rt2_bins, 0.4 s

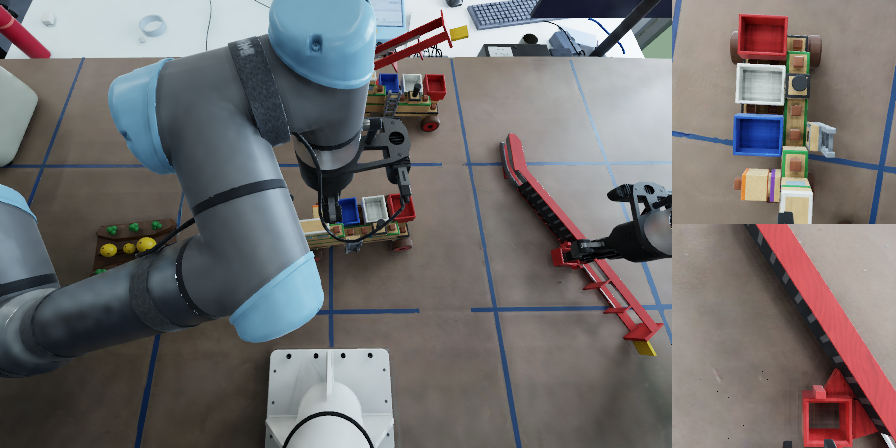R 304 -562 84, 1 1 -100, -7 -100 -1, 25. L 377 -3 246, 0 0 -100, -100 -9 0, 1. Camera 184 -5 699, 32 -2 -95, -3 -100 1

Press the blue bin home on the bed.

0 128 128 128 128 128 128 184 140 115 59 129 128 175 255
